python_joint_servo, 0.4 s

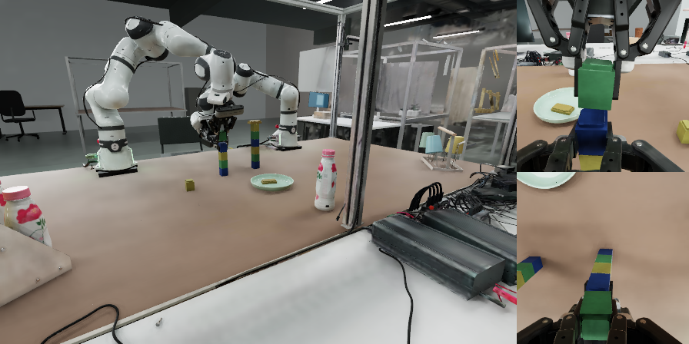R joints -69 -33 104 -117 49 104 13, 335 -116 189, -29 9 -95, 0 -100 -10, 32. L joints 51 -67 -121 -101 33 141 -120, 324 -110 133, 96 0 -29, 0 -100 0, 32. Camera 1441 -610 386, -81 51 -29, 53 85 0
right.servo_j([-1.203, -0.580, 1.822, -2.033, 0.850, 1.821, 0.224])
right.gripper.move(0.032)
left.servo_j([0.897, -1.175, -2.117, -1.761, 0.585, 2.456, -2.092])
left.gripper.move(0.032)

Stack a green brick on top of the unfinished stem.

right.servo_j([-1.201, -0.566, 1.826, -2.047, 0.851, 1.828, 0.238])
right.gripper.move(0.000)
left.servo_j([0.897, -1.180, -2.119, -1.760, 0.585, 2.461, -2.097])
left.gripper.move(0.000)
